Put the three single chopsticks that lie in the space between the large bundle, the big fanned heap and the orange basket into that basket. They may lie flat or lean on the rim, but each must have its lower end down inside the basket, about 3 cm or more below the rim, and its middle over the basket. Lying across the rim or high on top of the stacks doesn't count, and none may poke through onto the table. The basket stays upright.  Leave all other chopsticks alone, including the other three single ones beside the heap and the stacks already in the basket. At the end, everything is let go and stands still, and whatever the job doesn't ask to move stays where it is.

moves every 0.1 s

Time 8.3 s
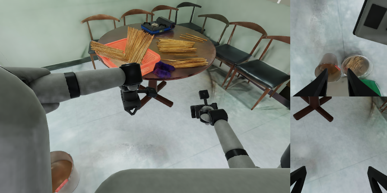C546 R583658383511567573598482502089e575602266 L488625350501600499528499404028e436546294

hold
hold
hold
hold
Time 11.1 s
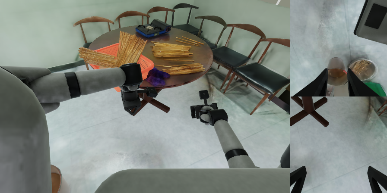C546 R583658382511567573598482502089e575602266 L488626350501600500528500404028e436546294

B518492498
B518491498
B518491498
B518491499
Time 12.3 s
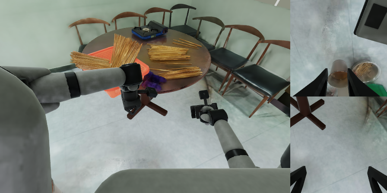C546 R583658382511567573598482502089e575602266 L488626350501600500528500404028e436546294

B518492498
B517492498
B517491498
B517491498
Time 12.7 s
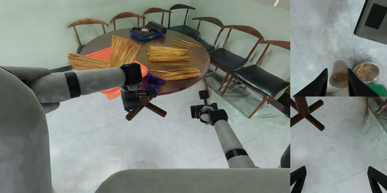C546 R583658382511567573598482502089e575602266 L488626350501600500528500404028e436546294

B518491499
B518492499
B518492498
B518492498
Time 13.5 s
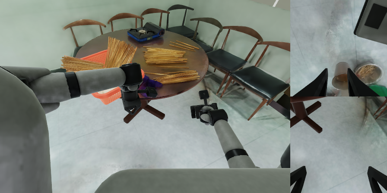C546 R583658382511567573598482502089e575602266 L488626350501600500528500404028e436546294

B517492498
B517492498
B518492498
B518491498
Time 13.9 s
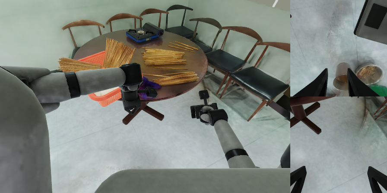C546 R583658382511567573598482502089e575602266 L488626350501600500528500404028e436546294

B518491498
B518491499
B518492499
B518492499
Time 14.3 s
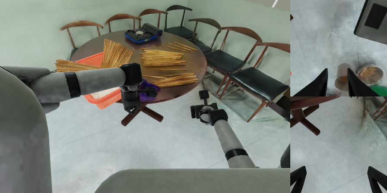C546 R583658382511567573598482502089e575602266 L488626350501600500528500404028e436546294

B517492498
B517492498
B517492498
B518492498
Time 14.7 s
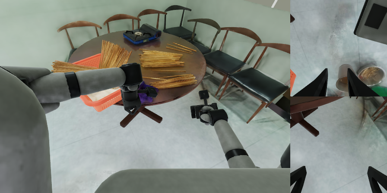C546 R583658382511567573598482502089e575602266 L488626350501600500528500404028e436546294

B518492498
B518492499
B518492499
B518492498
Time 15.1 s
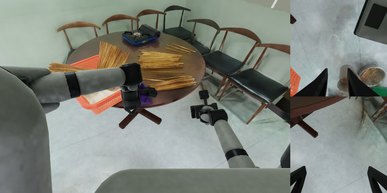C546 R583658382511567573598482502089e575602266 L488626350501600500528500404028e436546294

B517492498
B517491498
B517491498
B518491498
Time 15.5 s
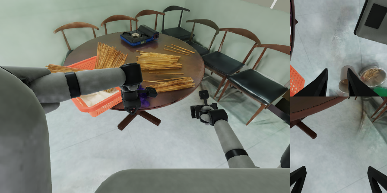C546 R583658382511567573598482502089e574602266 L488626350501600500528500404028e436546294

B518492498
B518492499
B518492499
B518492498
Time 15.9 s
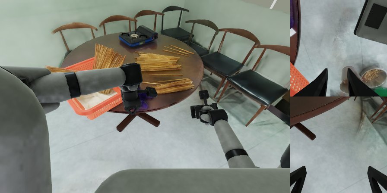C546 R583658382511567573598482502089e575602266 L488626350501600500528500404028e436546294

B517492498
B517492498
B517492498
B518492499
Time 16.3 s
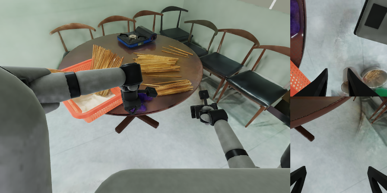C546 R583658382511567573598482502089e575602266 L488626350501600500528500404028e436546294

B518492499
B518492498
B518491498
B518491498
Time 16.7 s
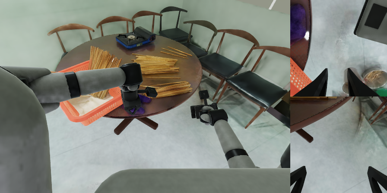C546 R583658382511567573598482502089e575602266 L488626350501600500528500404028e436546294

B518491498
B518492499
B517492499
B517492498
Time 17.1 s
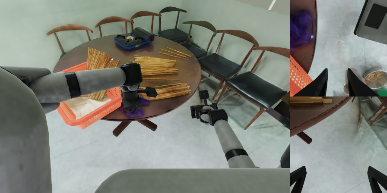C546 R583658382511567573598482502089e575602266 L488626350501600500528500404028e436546294

B517492498
B517492498
B518492498
B518492498
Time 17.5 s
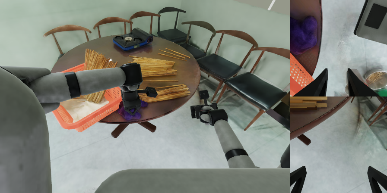C546 R583658382511567573598482502089e575602266 L488626350501600500528500404028e436546294

B518492498
B518492499
B518492499
B517492499
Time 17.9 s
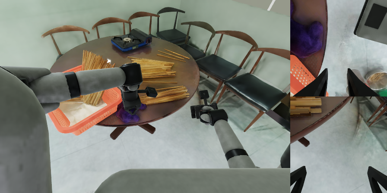C546 R583658382511567573598482502089e575602266 L488626350501600500528500404028e436546294

B517492498
B517492498
B518492498
B518491498
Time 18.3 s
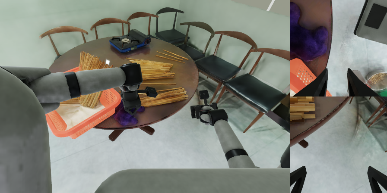C546 R583658382511567573598482502089e575602266 L488626350501600500528500404028e436546294

B518491498
B518491499
B518492499
B518492498
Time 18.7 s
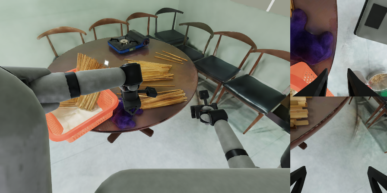C546 R583658382511567573598482502089e575602266 L488626350501600500528500404028e436546294

B517492498
B517492498
B517492498
B518492499
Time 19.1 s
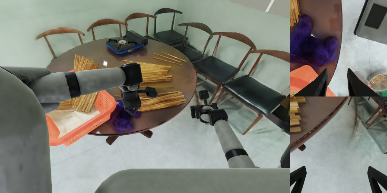C546 R583658382511567573598482502089e575602266 L488626350501600500528500404028e436546294

B518492499
B518492498
B518492498
B518492498
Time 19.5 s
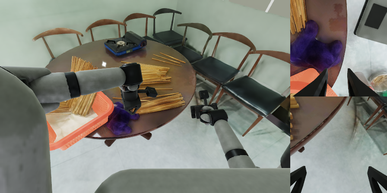C546 R583658382511567573598482502089e575602266 L488626350501600500528500404028e436546294

B518492498
B517492498
B517491498
B517491499
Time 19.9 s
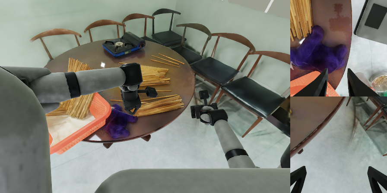C546 R583658382511567573598482502089e575602266 L488626350501600500528500404028e436546294

B518491499
B518492498
B518492498
B518492498
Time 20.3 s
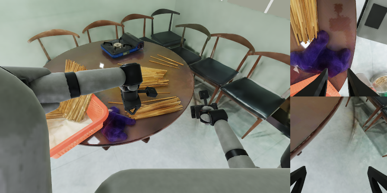C546 R583658382511567573598482502089e575602266 L488626350501600500528500404028e436546294

B518492498
B518492499
B518492499
B517492498
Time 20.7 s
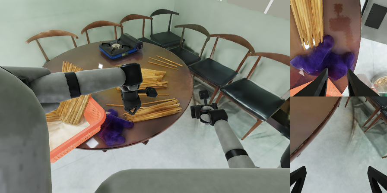C546 R583658382511567573598482502089e575602266 L488626350501600500528500404028e436546294

B517492498
B517492498
B518492498
B518492499
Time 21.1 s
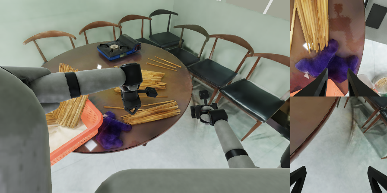C546 R583658382511567573598482502089e575602266 L488626350501600500528500404028e436546294

B518492499
B518491498
B517491498
B517491498
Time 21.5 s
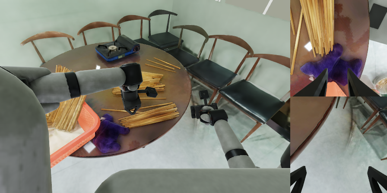C546 R583658382511567573598482502089e574602266 L488626350501600500528500404028e436546294

B518492498
B518492499
B518492499
B518492498
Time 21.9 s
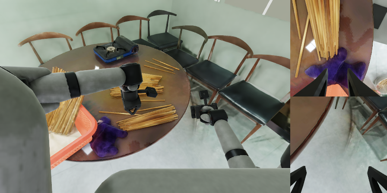C546 R583658382511567573598482502089e575602266 L488626350501600500528500404028e436546294

B518492498
B518492498
B518492498
B517492498
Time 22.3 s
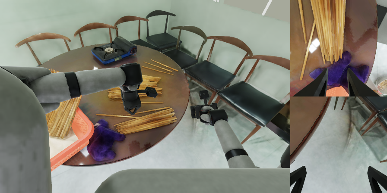C546 R583658382511567573598482502089e575602266 L488626350501600500528500404028e436546294

B517492498
B517492499
B518492499
B518492498
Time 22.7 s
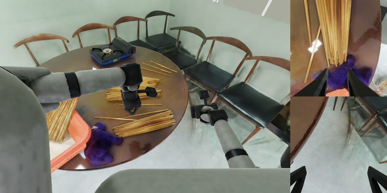C546 R583658382511567573598482502089e575602266 L488626350501600500528500404028e436546294

B518492498
B518492498
B517492498
B517491499
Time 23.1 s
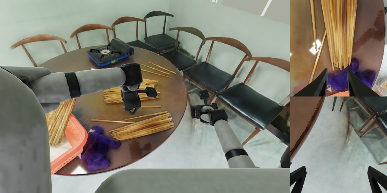C546 R583658382511567573598482502089e575602266 L488626350501600500528500404028e436546294

B517491499
B518491498
B518492498
B518492498
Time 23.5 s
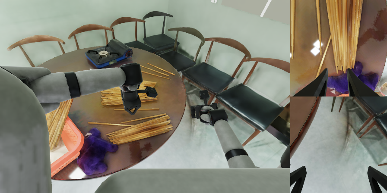C546 R583658382511567573598482502089e575602266 L488626350501600500528500404028e436546294

B518492498
B518492499
B518492499
B513494499
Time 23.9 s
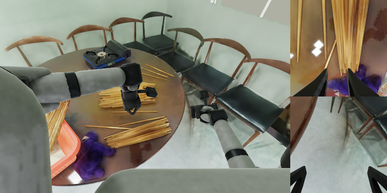C546 R583658382511567573598482502089e574602266 L488626350501600500528500404028e436546294

B508496499
hold
hold
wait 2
L502503502
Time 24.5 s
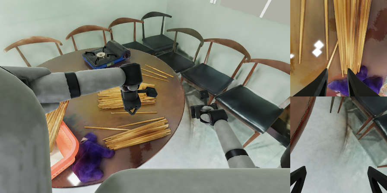C546 R583658382511567573598482502089e575602266 L488626350501600500528500404028e437546295

L503507504
L509518509
L512527513
L517538516500502500500
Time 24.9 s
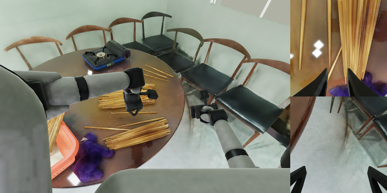C546 R583658382511567573598482502089e575602266 L490634354500600500528500404028e442551297

L520542519
L518542515
L516538510500502499500
L511530506
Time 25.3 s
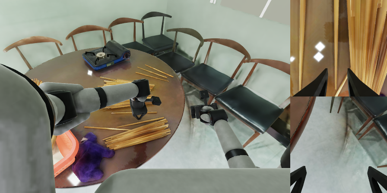C546 R583658382511567573598482502089e575602266 L495650360500600500526500403028e451560300

L507525504
L505515503
L503510501
L503504501
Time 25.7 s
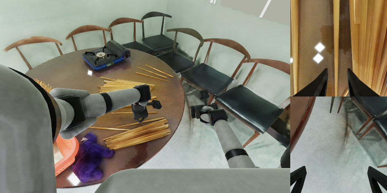C546 R583658382511567573598482502089e575602266 L496656361500600499526499403028e455564300

L502501501
L502499501
L501499502
L501499502
L501499501
L501499501
hold
hold
L501499501
L501499501
hold
hold
hold
L501498501
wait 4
L500502500
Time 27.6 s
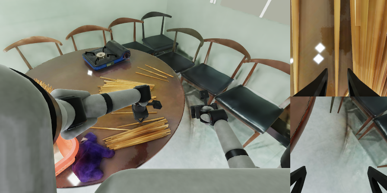C546 R583658382511567573598482502089e575602266 L496657361500600500525500403028e455564300

L500505501
L499506500
L499506499
L500506500
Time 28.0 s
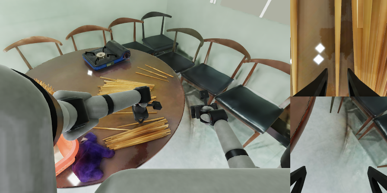C546 R583658382511567573598482502089e575602266 L496659361501600500525500403028e457565300

L500506500
L500506499
L499506500
L499506500
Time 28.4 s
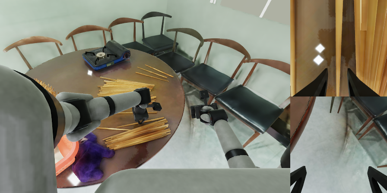C546 R583658382511567573598482502089e575602266 L496661362501600500525500403028e458566300

L499506499
L500505499
L500505499
L499504500
